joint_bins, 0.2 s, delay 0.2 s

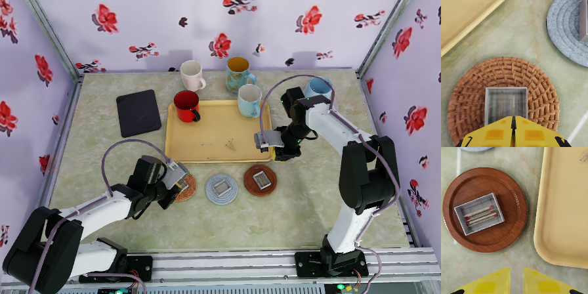R joints 15 104 78 -62 -19 -82, 314 -169 92, -5 32 -95, 99 12 -1, 9. L joints -26 72 22 -2 14 17, 237 143 35, 42 -47 -77, -75 -66 0, 0. Camera -158 16 955, 51 -1 -86, -2 -100 0

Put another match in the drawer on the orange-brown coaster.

138 138 137 134 130 139 25 128 128 128 127 128 128 0
